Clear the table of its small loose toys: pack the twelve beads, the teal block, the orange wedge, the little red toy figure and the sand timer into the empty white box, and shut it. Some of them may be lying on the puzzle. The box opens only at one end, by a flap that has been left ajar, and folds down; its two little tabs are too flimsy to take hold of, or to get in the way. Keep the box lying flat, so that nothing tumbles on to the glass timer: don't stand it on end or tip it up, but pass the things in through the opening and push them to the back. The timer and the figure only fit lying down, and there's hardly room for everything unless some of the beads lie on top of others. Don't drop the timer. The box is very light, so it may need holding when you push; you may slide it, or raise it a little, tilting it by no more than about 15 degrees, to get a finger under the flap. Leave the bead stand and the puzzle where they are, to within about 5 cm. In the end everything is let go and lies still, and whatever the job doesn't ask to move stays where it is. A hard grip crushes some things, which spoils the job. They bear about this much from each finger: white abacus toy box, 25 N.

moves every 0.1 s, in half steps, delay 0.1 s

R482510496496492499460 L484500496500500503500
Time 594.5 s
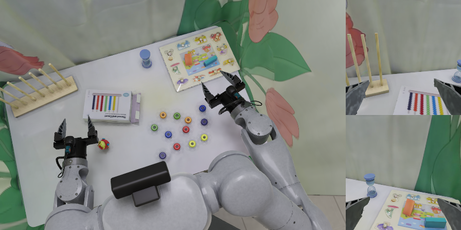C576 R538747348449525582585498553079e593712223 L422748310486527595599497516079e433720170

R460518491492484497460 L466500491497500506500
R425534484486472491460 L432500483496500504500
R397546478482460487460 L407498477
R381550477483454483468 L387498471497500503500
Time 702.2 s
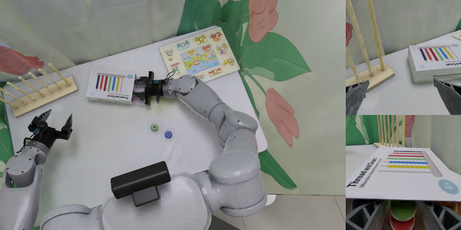C576 R458790353404526510510499599034e558730293 L402764319519547586598500479078e399713188

R571500495497502494500
R591496492497502489500
R603492468499500479500
R608492444499498473500
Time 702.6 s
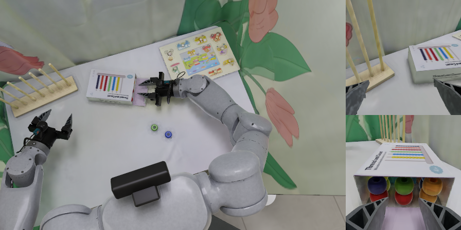C576 R471790351406532510511500599034e568727290 L402764319519547586598500479078e399713188

R592496408499496484509
R575504389500496494509
R565510373497494497505
R565510373497494497500e568458438
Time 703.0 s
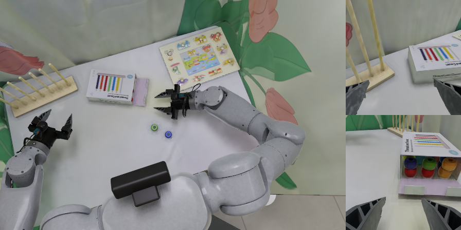C576 R488788330408539508509499600041e590717280 L402764319519547586598500479078e399713188

R563510379e560456444
R560508384
R546508410497496497500
R533508436
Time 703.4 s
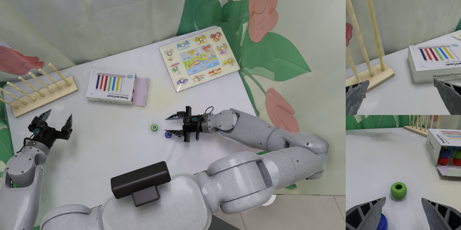C576 R499790309409541506506499600041e600709272 L402764319519547586598500479078e399713188

R516502470
R507502487
R501498496
hold
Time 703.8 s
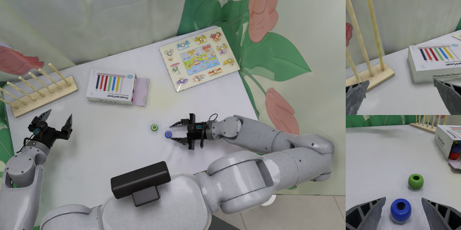C576 R500790305409541506506500600041e602707271 L402764319519547586598500479078e399713188

hold
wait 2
R494516500
R489532500
R484536501
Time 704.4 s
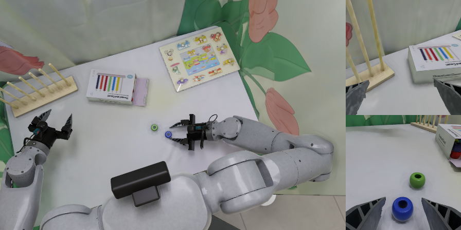C576 R500793305409541505506500600041e601709270 L402764319519547586598500479078e399713188

R483532503
R489518503500500503492
R493508501500500503493
R497506503500500500479
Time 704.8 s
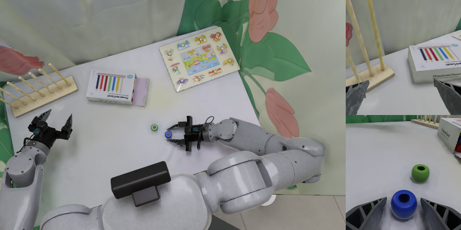C576 R498797305409540505506500600036e598713270 L402764319519547586598500479078e399713188

R497504500500500500482
R499482501500500500490
R499460501500500500490
R484448532500500500490
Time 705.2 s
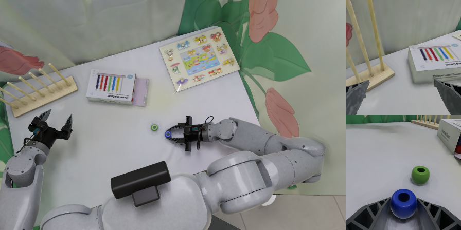C576 R497794305409540505506500600028e598713271 L402764319519547586598500479078e399713188

R472450562
R450466597503504500490
R439486614504506501490
R430494623503504503490
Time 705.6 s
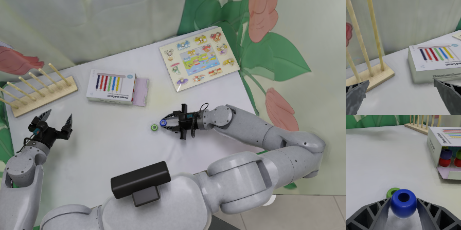C576 R490789320409542506507501600028e593715275 L402764319519547586598500479078e399713188

R430494626501504504490e416566541
R432498621501506504490e408558544
R435506613501506504490
R447506583
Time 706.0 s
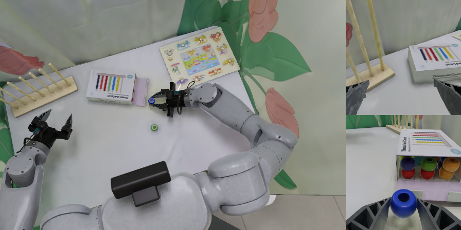C576 R478791344409541509510501600028e579725283 L402764319519547586598500479078e399713188

R460504559
R480504528
R491498511
hold
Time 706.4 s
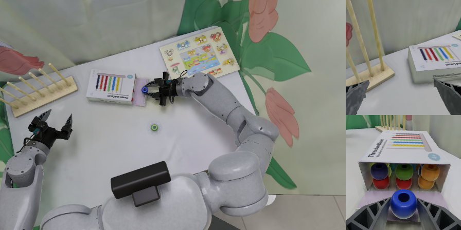C576 R473791351409540510511500599028e569728289 L402764319519547586598500479078e399713188

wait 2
R484504501
R472508503
R456510504500502500490
R449510506
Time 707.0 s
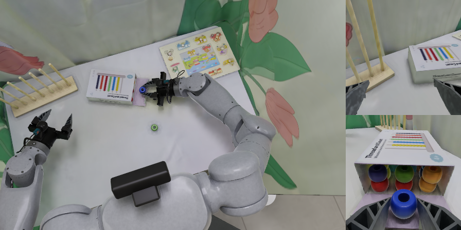C576 R469793352409541510511500599028e566729290 L402764319519547586598500479078e399713188

R448510504
R450508504
R462510504
R472512503
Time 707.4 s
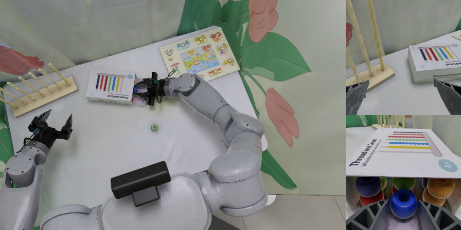C576 R460795352409540510511500599028e559731291 L402764319519547586598500479078e399713188

R486510503500500500514
R490504501500500500507
R496500501
hold
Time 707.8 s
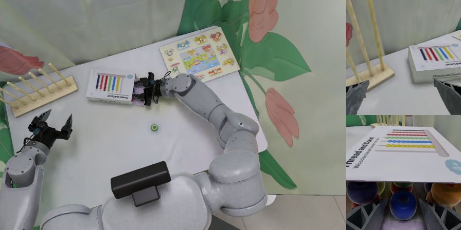C576 R458797352409541510511500599035e556731292 L402764319519547586598500479078e399713188

hold
hold
R520494500
R540488497
R569480493
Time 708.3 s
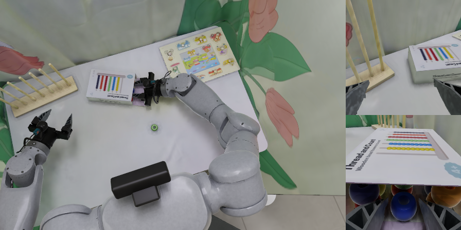C576 R461795352409540510511499599035e560730291 L402764319519547586598500479078e399713188

R589474490
R596474461
R592478431500498497500
R568494393497494497508
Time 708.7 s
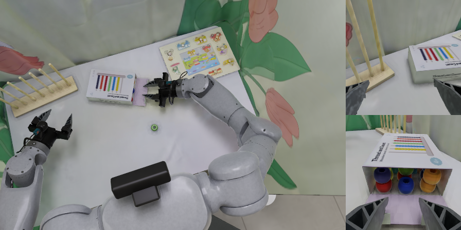C576 R477789345409540510510499599035e576726285 L402764319519547586598500479078e399713188

R547506374499494499508
R532510364499494499505
R533510369497494497500e558472437
R526506398e538480451
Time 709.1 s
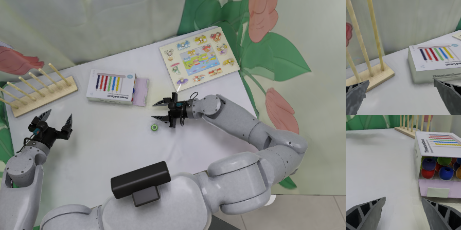C576 R484789321409541506506499600042e590721274 L402764319519547586598500479078e399713188

R519506431
R510502468
R504502487
hold
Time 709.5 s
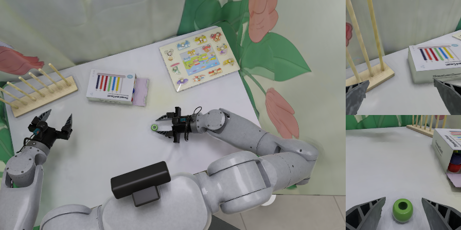C576 R486790312409541506506500600042e594719269 L402764319519547586598500479078e399713188

hold
R493514501
R487530501
R483536500
R483532500
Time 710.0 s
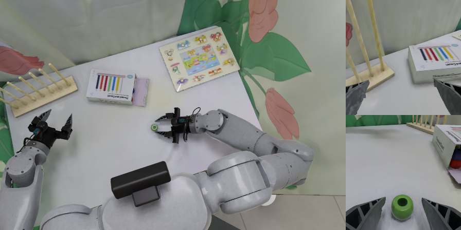C576 R485794312409541506506500600042e592721269 L402764319519547586598500479078e399713188

R487520501499498501492
R493508501499498501492
R497504503501500501479
R499504501500500500482
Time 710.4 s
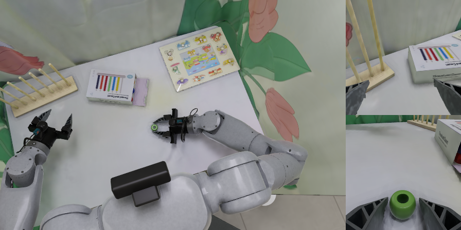C576 R483797312409540505505500600028e589724269 L402764319519547586598500479078e399713188

R499484501500500500490
R500462503500500500491
R491458542500502506491
R483468582500504508490
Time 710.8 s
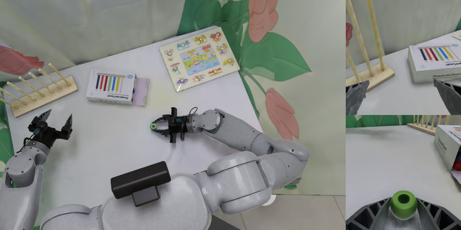C576 R482792314408539504505501600028e588724271 L402764319519547586598500479078e399713188

R471480616503506511490
R464488626503506514490
R464492626503506514490
R463490622503506514490
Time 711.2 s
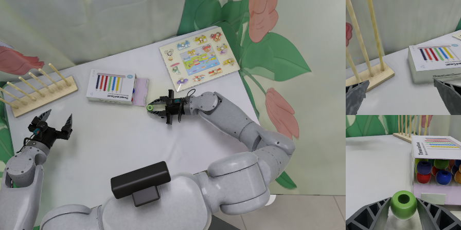C576 R477790337405532507508501600028e578728279 L402764319519547586598500479078e399713188

R470490592503506511490e425520541
R477490565501504507490e443512528
R487494530
R494496514
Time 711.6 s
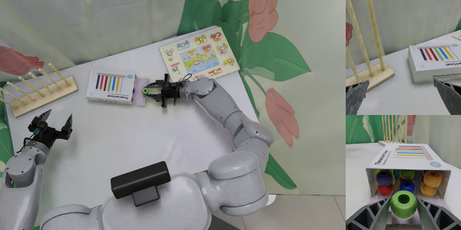C576 R473789351404526510511500599028e566732285 L402764319519547586598500479078e399713188

hold
hold
hold
hold
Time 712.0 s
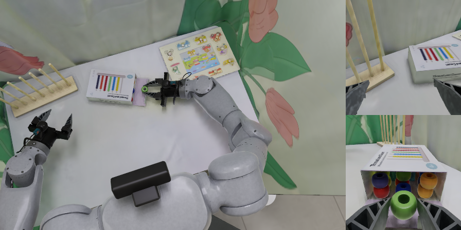C576 R473789351404526510511500599028e564732287 L402764319519547586598500479078e399713188

R480500503
R460500506
R441500505
R435504505
R445506504
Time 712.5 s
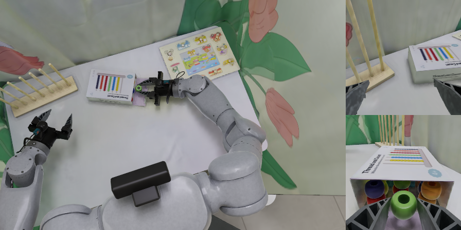C576 R464790352404526510511500599028e559733288 L402764319519547586598500479078e399713188

R456506504
R475506503501500501514
R486502500501500501507
R496502499
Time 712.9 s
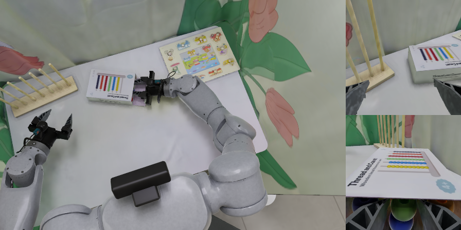C576 R458791353404525510511500599036e553733290 L402764319519547586598500479078e399713188

hold
hold
hold
R518500496
R537500494
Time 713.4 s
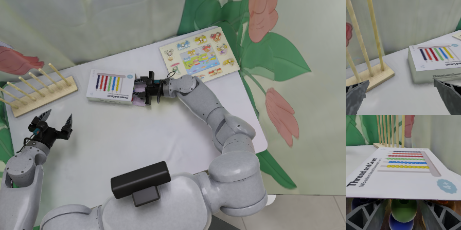C576 R458790353404525510510499599035e555733289 L402764319519547586598500479078e399713188

R566504493497502494500
R585502492497502489500
R595506490499500479500
R596512492497500472500
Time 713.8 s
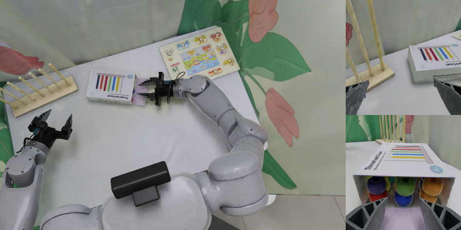C576 R472791351406533510511500599035e565731287 L402764319519547586598500479078e399713188

R566522496499500482466
R537534497500500494466
R514526494500500500482
R504510496
